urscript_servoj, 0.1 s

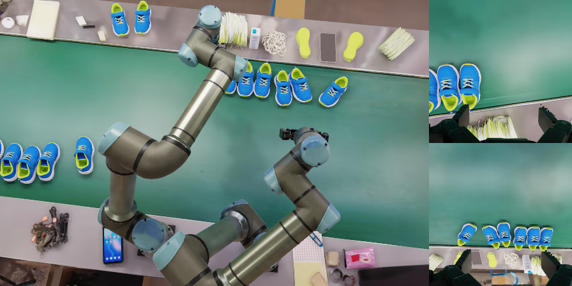R joints 45 -128 109 -96 -71 -41, 371 -270 437, 50 -2 -86, -1 100 -3, 88. L joints 67 -65 64 -98 -83 -15, 716 91 303, 17 8 -98, 11 99 10, 88. Camera -132 -39 1714, 32 4 -95, 12 -99 0
servoj([0.7855, -2.2324, 1.9087, -1.6676, -1.2335, -0.7127]) # right
rq_move(0) # right
servoj([1.1668, -1.1320, 1.1207, -1.7027, -1.4422, -0.2601]) # left
rq_move(0) # left

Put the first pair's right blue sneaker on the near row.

servoj([1.1417, -0.8955, 0.9367, -1.6821, -1.4433, -0.2572]) # left
